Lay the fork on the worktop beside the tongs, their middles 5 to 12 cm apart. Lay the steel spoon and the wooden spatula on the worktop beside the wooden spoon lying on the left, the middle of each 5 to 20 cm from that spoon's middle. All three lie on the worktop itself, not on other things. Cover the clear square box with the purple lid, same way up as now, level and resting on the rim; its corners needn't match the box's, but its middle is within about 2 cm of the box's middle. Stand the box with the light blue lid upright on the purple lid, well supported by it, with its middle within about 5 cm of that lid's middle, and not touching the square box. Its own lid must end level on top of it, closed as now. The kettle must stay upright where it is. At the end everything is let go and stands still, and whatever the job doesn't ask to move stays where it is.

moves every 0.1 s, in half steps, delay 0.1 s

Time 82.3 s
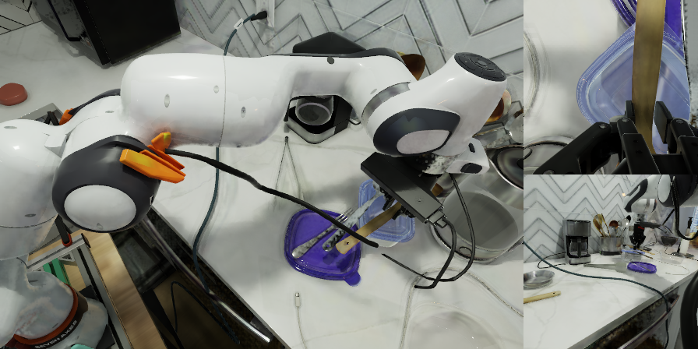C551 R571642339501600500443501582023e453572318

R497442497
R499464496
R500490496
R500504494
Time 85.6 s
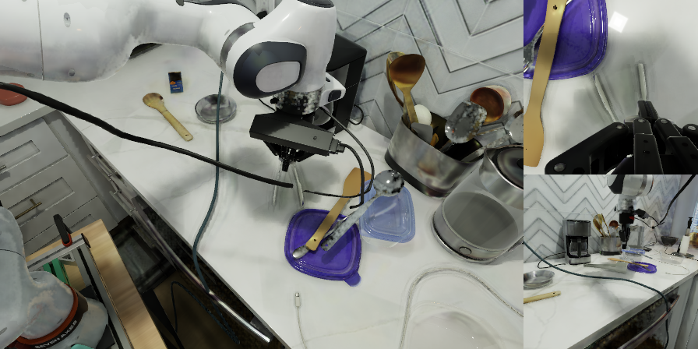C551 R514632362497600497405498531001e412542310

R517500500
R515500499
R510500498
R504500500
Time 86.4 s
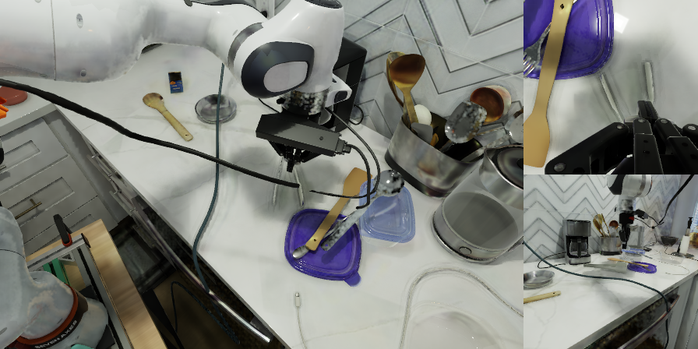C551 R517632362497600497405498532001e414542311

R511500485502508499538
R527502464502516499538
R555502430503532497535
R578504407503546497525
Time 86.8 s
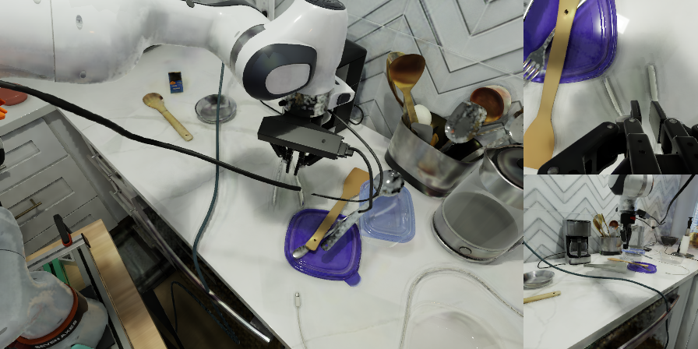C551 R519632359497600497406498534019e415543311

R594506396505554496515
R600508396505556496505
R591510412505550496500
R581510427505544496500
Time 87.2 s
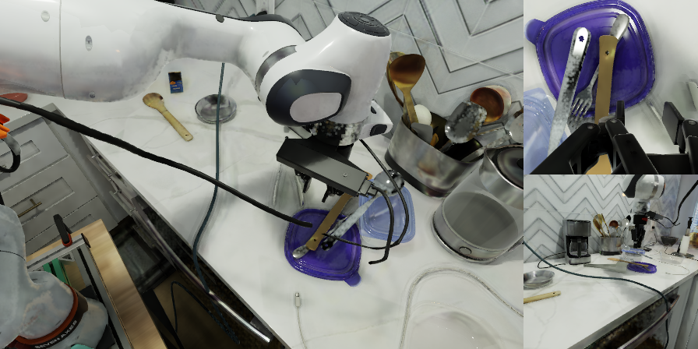C551 R531632342498600498416499555039e419544309

R566508449503536497500
R554506462503532497500
R542504476503526497500
R532502482503522497500
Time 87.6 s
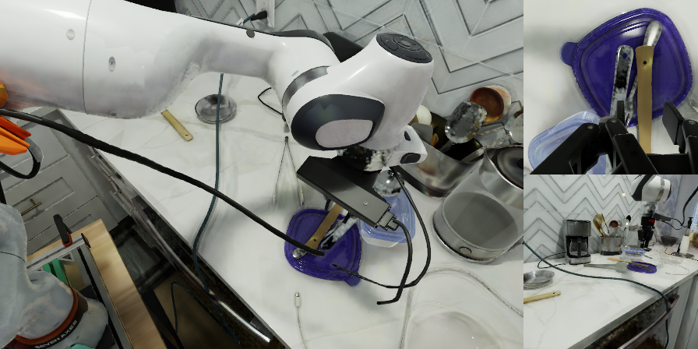C551 R539633332499600499426499567039e425546309

R522502492503516497500
R514502497501512497500
R510502503502508499500
R508502504502508499500
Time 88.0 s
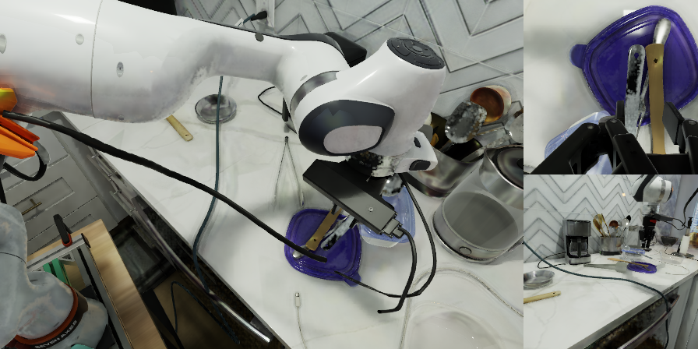C551 R542633330499600499429500570039e426547309

R507502502502508499500
R505502502502508499500
R504502500502506499500
R503502501
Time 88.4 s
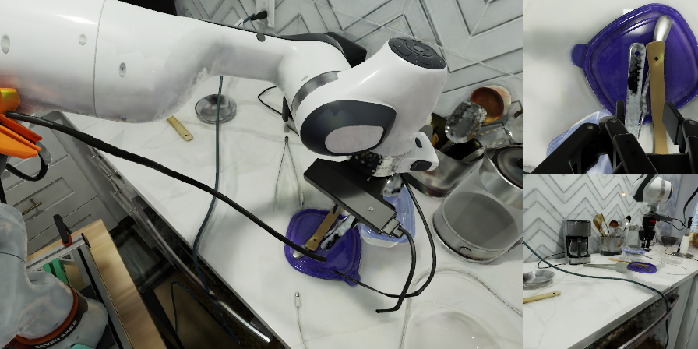C551 R542633330499600500431500572039e427547309

hold
hold
hold
hold
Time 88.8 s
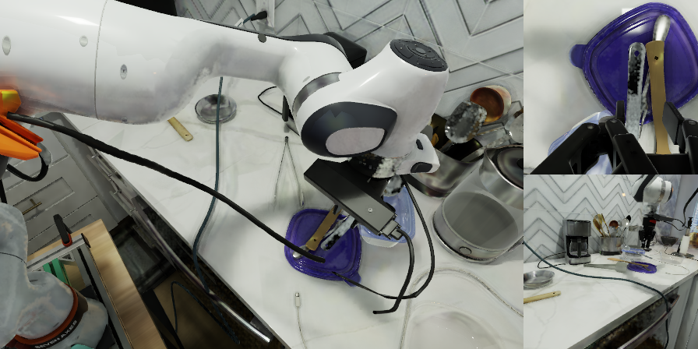C551 R543634330499600500432499573039e427547309

hold
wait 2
R504522500
R504546500
R504566499499500498500
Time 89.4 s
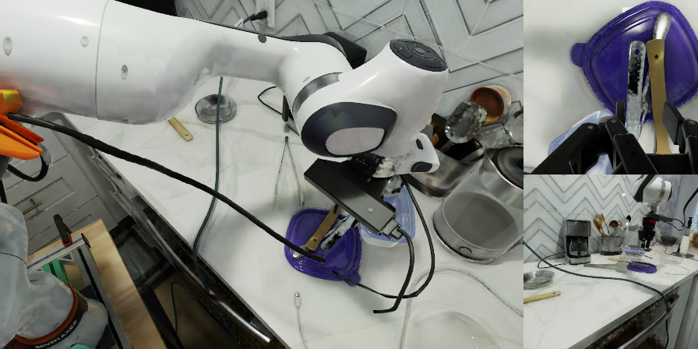C551 R543634330499600500432499573039e427547309

R499576498
R497568497
R495554498502502499500
R493536498
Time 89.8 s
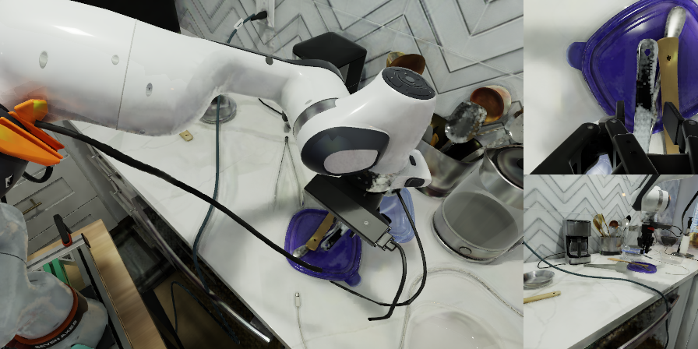C551 R544644330500600500432500573039e430549310

R493526498
R491514499
R491508499
R491506499
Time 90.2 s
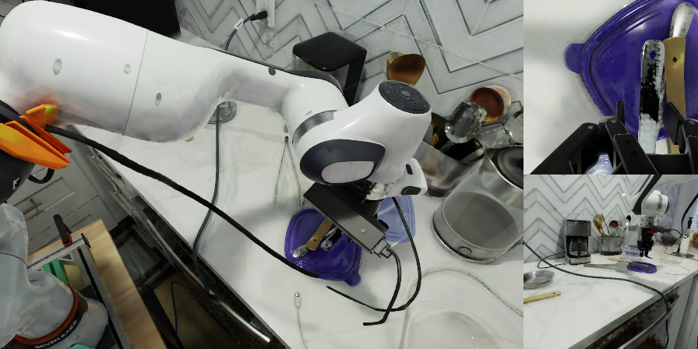C551 R544648330500600500433500574039e431550311

R491504499
R491504499
R491504499
R493500498
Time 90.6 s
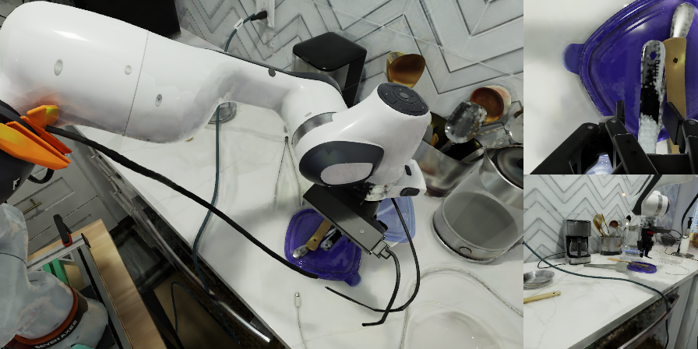C551 R544648330500600500433500574039e431550311

R494498500
R496494500
R496494500
R496494500
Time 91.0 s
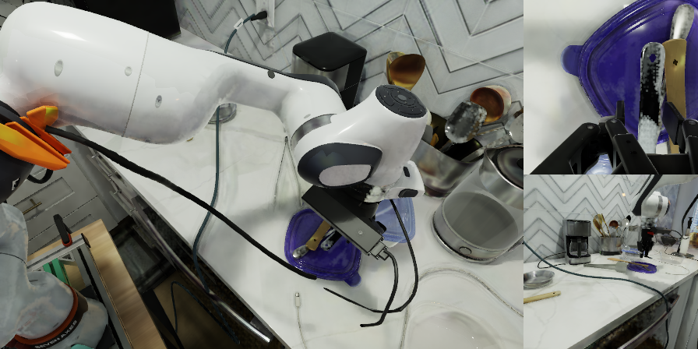C551 R544649330500600500433500574039e431550311

R497496499
R498500501
hold
hold
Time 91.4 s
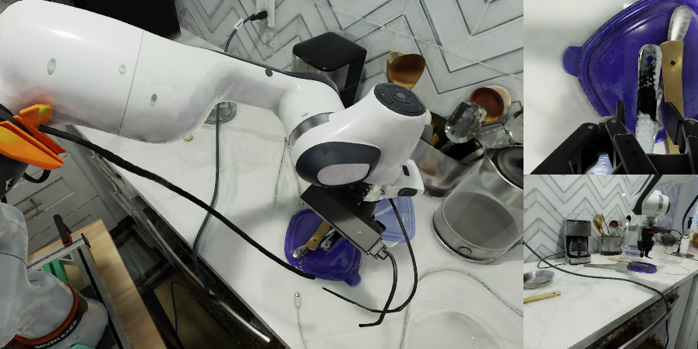C551 R543648330500600501433500574039e430549310

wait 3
R502500499497498499462
R502500499497498499462
R502500499497498499465
R502500499498498501476
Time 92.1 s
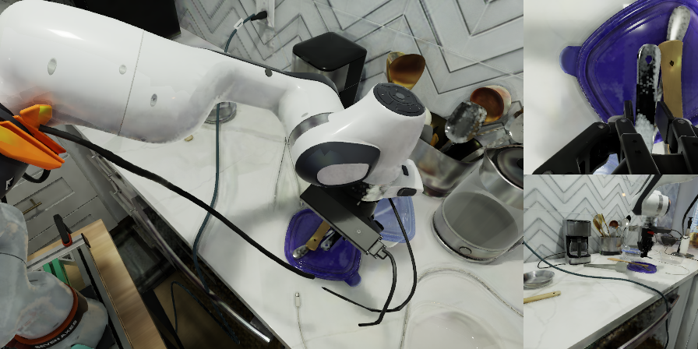C551 R543648330501600501433500574022e430549310

R501500497498500501482
R501500497498500501482
R501500497498500501482
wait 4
R501460497
R501420497
R500424500
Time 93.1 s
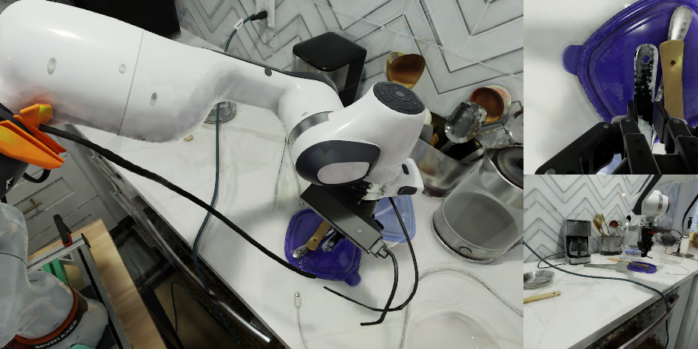C551 R544647330501600500432501573019e430549310

R496438500
R493466498
R490484497
R492492496
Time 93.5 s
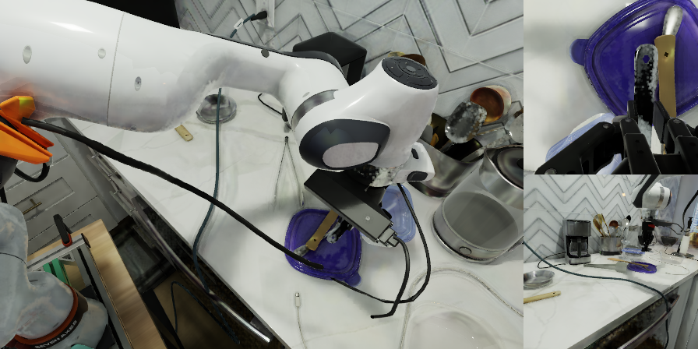C551 R544639331502600500431501573019e428548310

R493492498
R495492498
R496492500
R498494501
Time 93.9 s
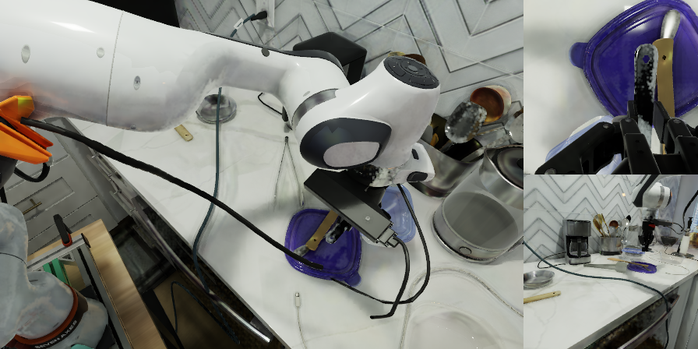C551 R544639330500600500432500573019e428548310

R498496501
hold
hold
hold
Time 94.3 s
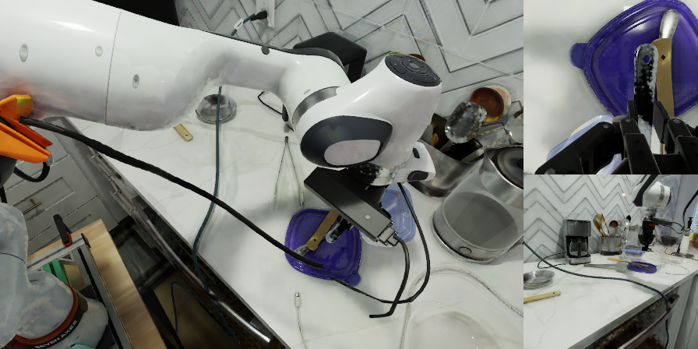C551 R544638330500600500432500574019e428548310

hold
R475498503500492500490
R453492505498484501490
R409486513498468501490
R368480520500454500490
R333478533500442500490
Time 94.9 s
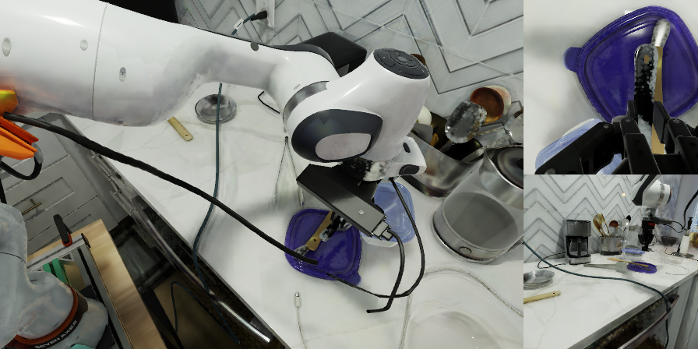C551 R538637331499600498427501569019e423546309

R311478543501436497490
R304484559501430497490
R304494570502428495490
R315504582502428495490
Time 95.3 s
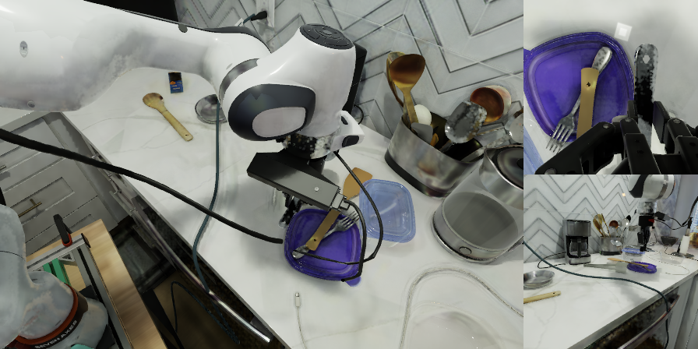C551 R513633339498600497411499545019e406539303

R326512589502430495490
R338518597502430493490
R347520600504430492490
R353520602504432492490
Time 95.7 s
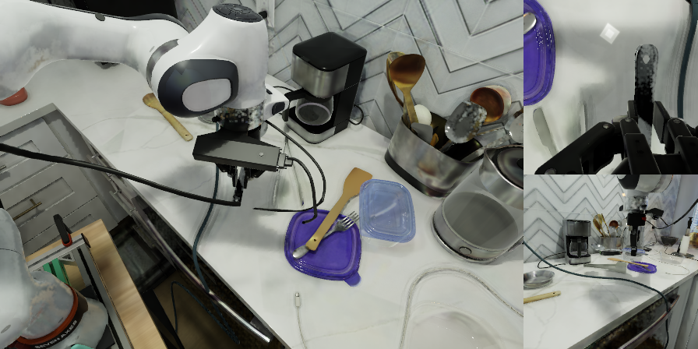C551 R486634354498600495401498513019e390537296

R355520604504432494490
R356518606504432494490
R355518610505432496490
R354518613507432497490
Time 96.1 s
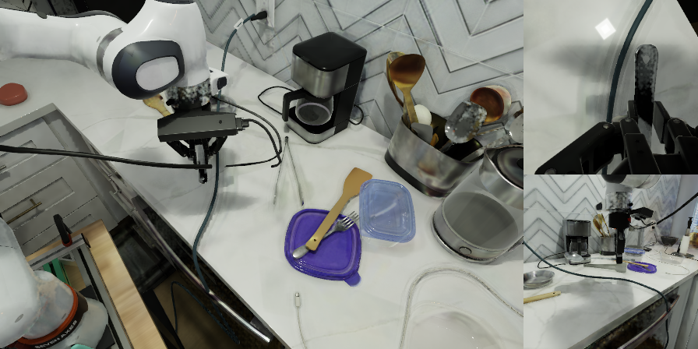C551 R463636370501600492402499480019e383538292

R353520615508432499490
R352528613507438502490
R352534611507444502490
R356546606508462504490
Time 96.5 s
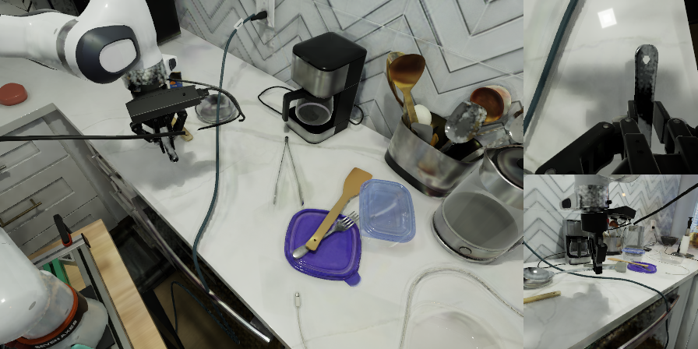C551 R440638385504600492413500450019e380538291

R360558604508478504490
R375564594506490504490
R386566588506498504490
R405562576507500506490
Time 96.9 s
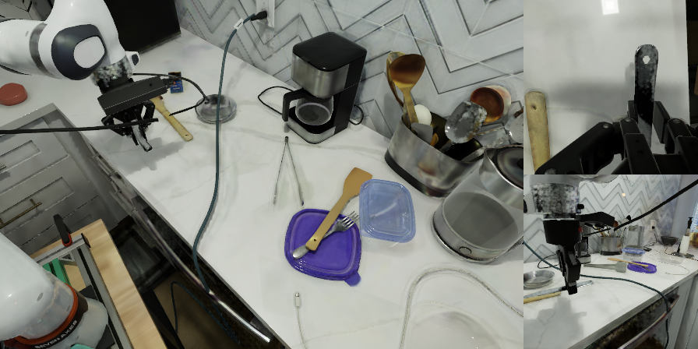C551 R419644397506600493421501439019e381538294

R418554571507502506490
R439550559505502507490
R452550554505502507490
R466548545507502506490
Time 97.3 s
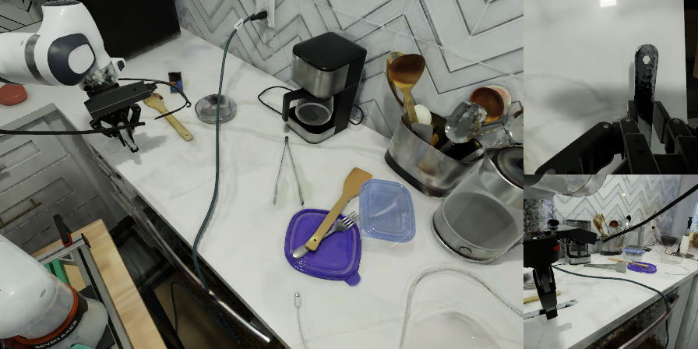C551 R408651403506600494421501439019e383538300

R476548539506502504490
R484542532506500504490
R489538528
R494534524
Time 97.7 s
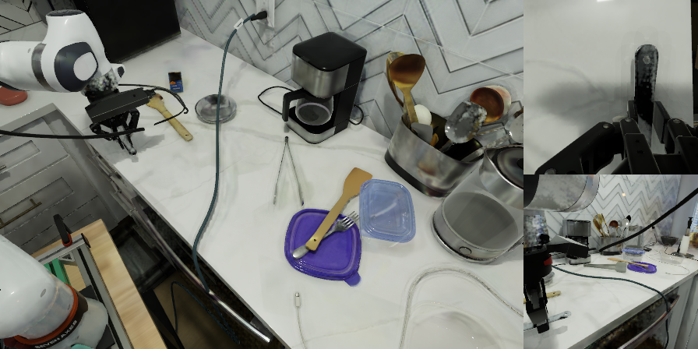C551 R404657406504600494421499439019e385538305

R495530521
R496526518
R497524516
R497522516
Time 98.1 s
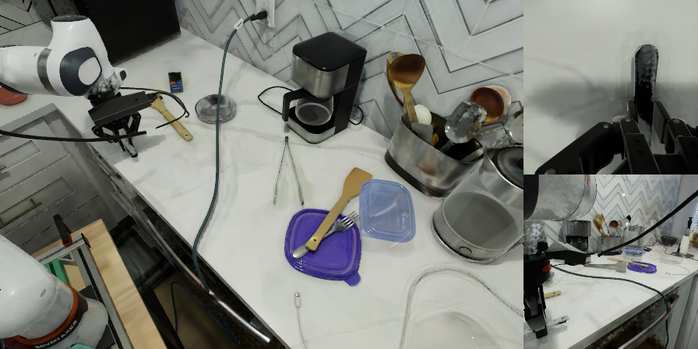C551 R404660407503600494421499439019e386538308

R497520516
R497518516
R497514516
R499512515
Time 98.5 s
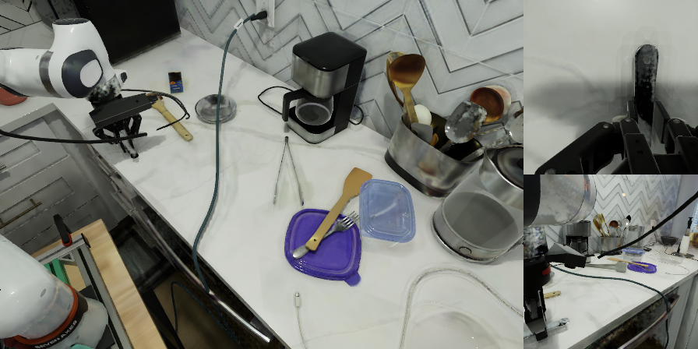C551 R404662407503600494421499439019e387538308

R499512515
R499512515
R500510511
R500508506
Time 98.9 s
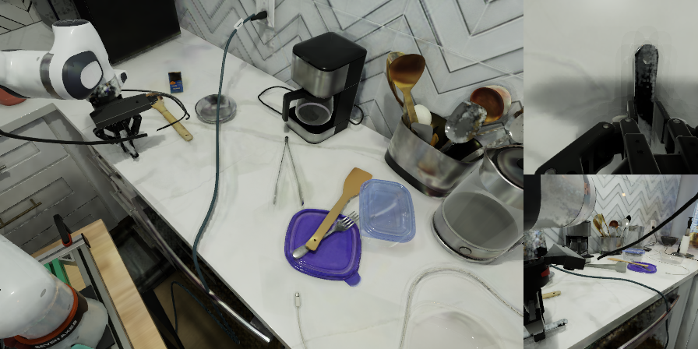C551 R403663408503600495421500439019e387538309

R503504503
hold
hold
hold
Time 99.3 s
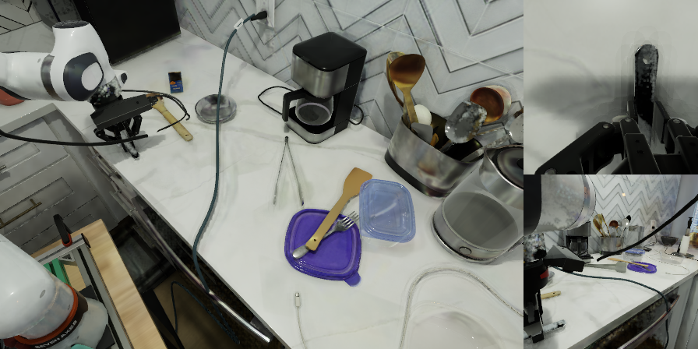C551 R403663409503600496421500439019e387538310

hold
hold
R499500498498500501519
R499500498498500501519
R499476498498500501519
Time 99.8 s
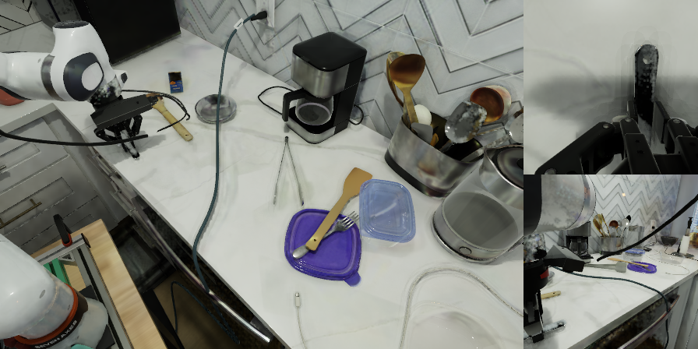C551 R403663409503600496421501439023e387538309

R499454498500500500511
R512418491500502500500
R523386481498506501500
R558378455498518501500
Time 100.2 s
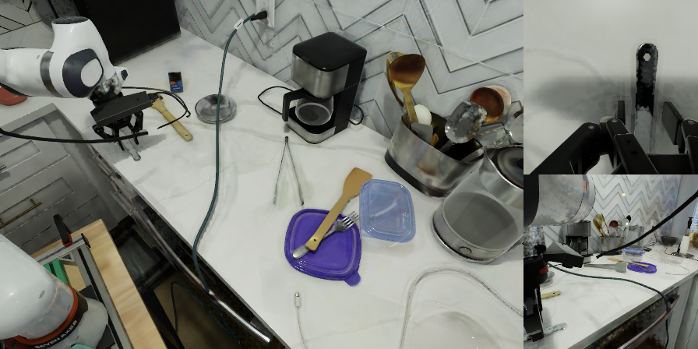C551 R405659410504600497420501440038e386538308

R584384434499530503500
R612404413500538504500
R627420401500544506500
R633440394501546508500
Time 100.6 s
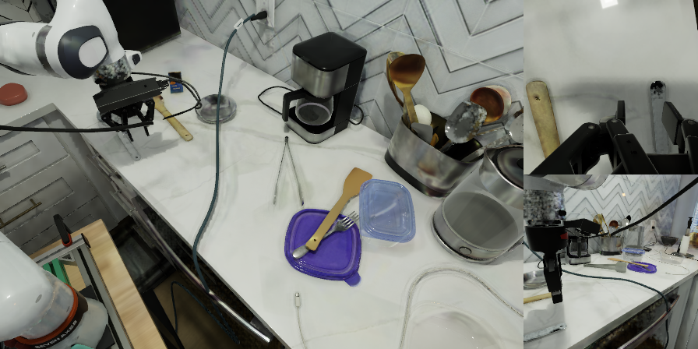C551 R420645402506600495412503453038e383538299

R634454392503548507500
R634468392502548506500
R634478392502546506500
R637486393500546504500
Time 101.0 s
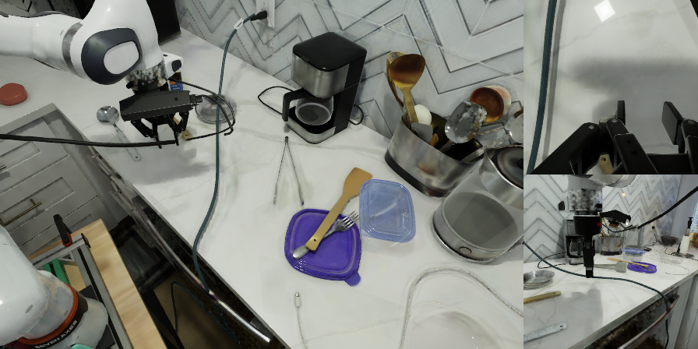C551 R445640388503600496402502478038e381538294

R638490395500546504500
R641492398500548504500
R644494405500548504500
R651496413500550504500
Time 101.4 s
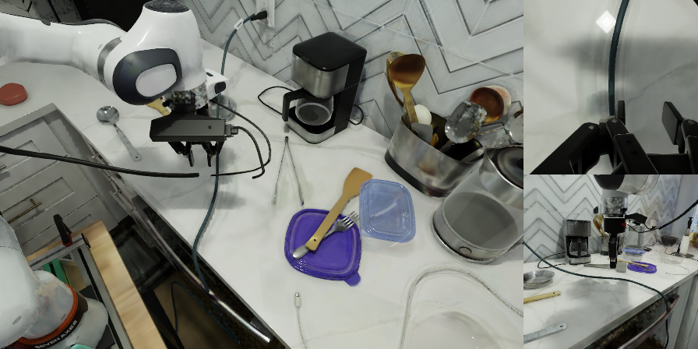C551 R467639370502600496400502503038e384537295

R657496417499550503500
R662498420499550503500
R665500421501550502500
R667502422501550502500
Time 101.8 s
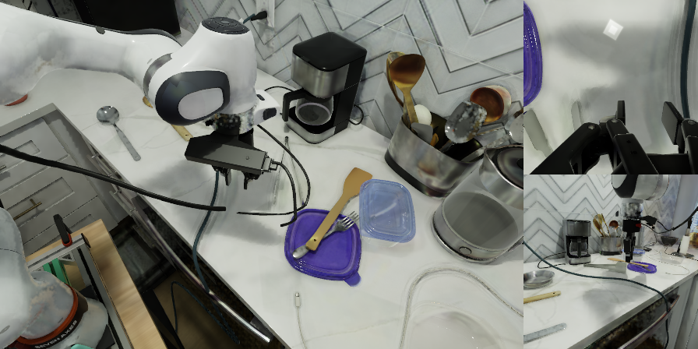C551 R490640355500600496404502529038e393537299

R670502423501548502500
R658512432501544502500
R645520441501538504500
R621530457501526504500
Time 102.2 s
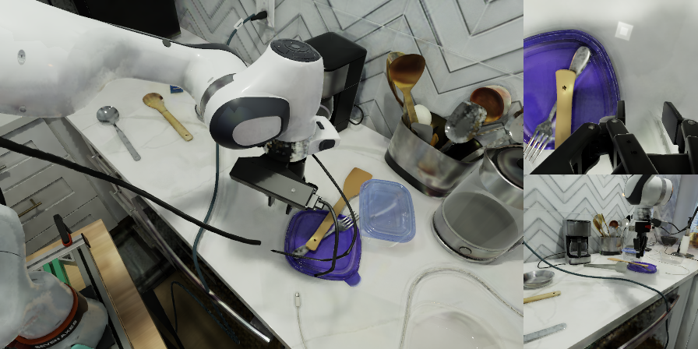C551 R513641340500600496414502551038e406539303

R602532470501514504500
R578530486503506503500
R562524496
R546516502507498502500
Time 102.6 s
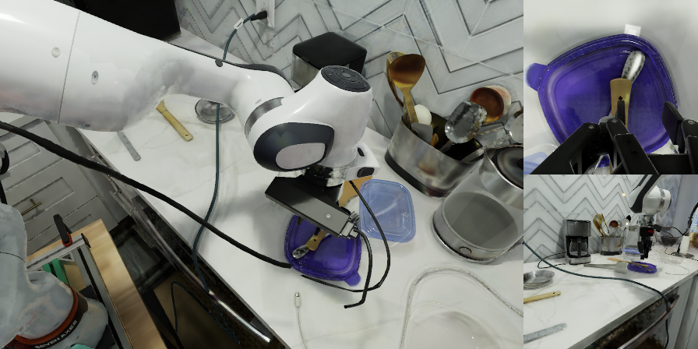C551 R527647332499600494419503559038e418543307

R537508503507498502500
R526500505507496502500
R517494511507496502500
R511490513507496502500
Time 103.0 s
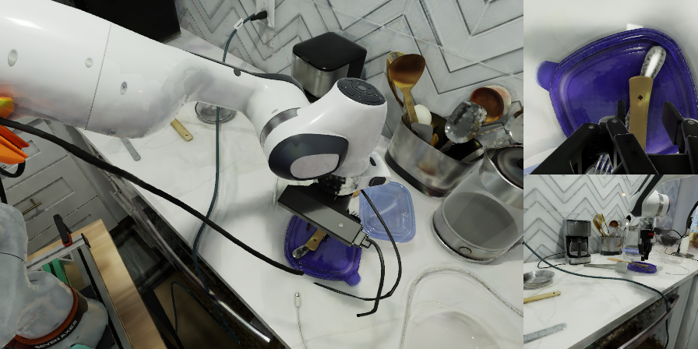C551 R531650331498600494419502559038e423545309

R508490514507496502500
R505490513507496502500
R505490513505496502500
R504492509
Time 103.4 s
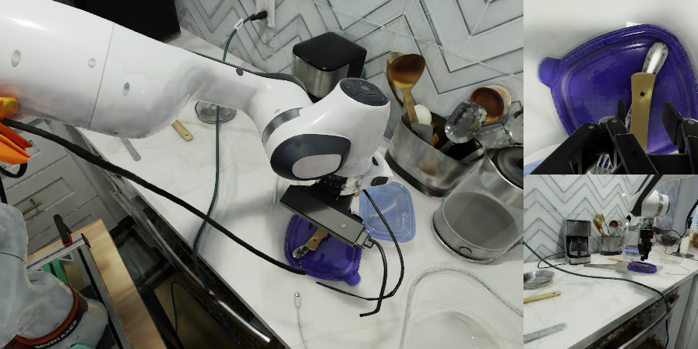C551 R532650331499600495419502559038e423545309

R500494506
R495498504
R493498503
R494498502
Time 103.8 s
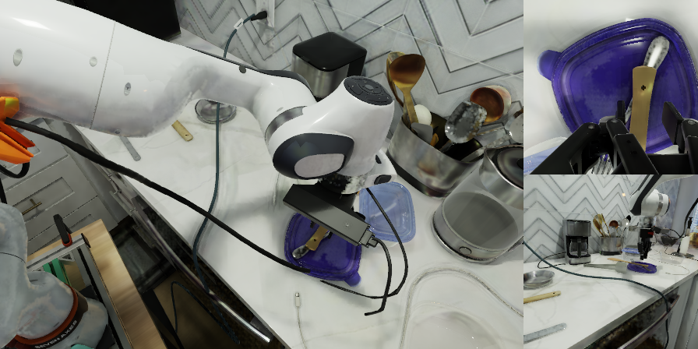C551 R533649332498600497418501558038e424546309

R496498500
hold
hold
hold
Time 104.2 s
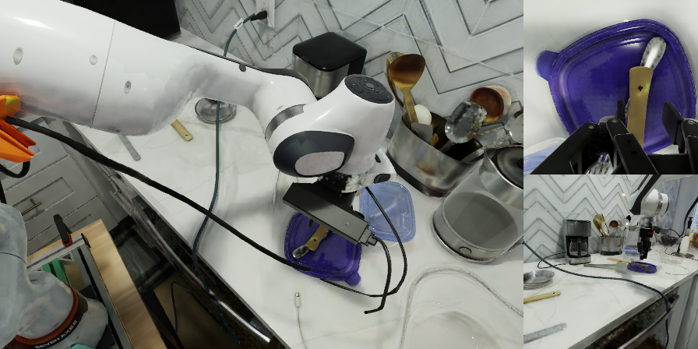C551 R533649332497600496418500558038e424546309

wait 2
R498516501
R498532501
R498542501
R499548503
R501544504
R504540505502500495500
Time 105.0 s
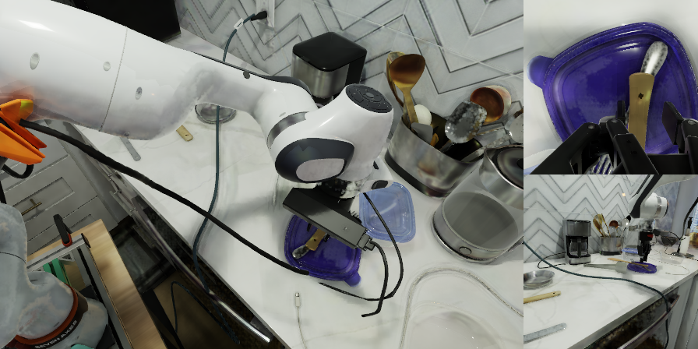C551 R532653332495600495418499558038e425547310

R504532505504500494500
R504528505504500492500
R504522505502500493500
R503520503502500493500
